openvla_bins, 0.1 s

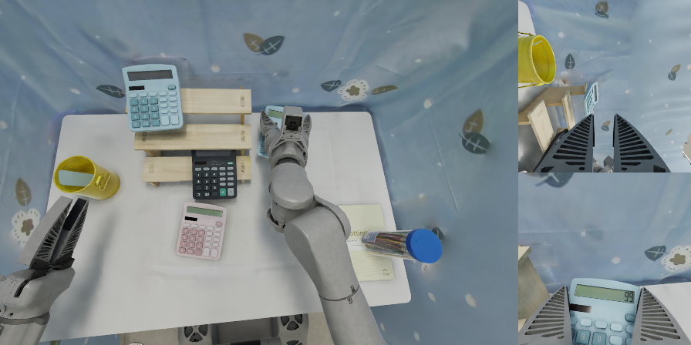R 74 -160 630, 7 -63 78, 100 10 -1, 118. L -344 62 407, 30 -93 20, 9 -18 -98, 33. Camera 663, 8 -28 -96

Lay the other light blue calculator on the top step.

127 120 110 128 128 127 228 128 128 128 128 128 128 72
